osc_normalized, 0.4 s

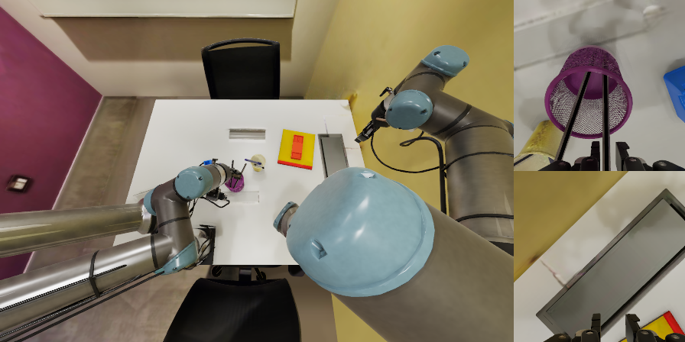R 419 -434 216, 0 0 -100, -72 69 0, 26. L 312 98 133, 45 -13 -88, 27 96 0, 18. Camera 71 -14 764, 35 0 -94, 0 -100 0

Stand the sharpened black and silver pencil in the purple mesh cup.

[0.000, 0.000, 0.000, 0.000, 0.000, 0.000, 0.40, -0.024, 0.006, 0.089, 0.000, 0.000, 0.000, 0.40]
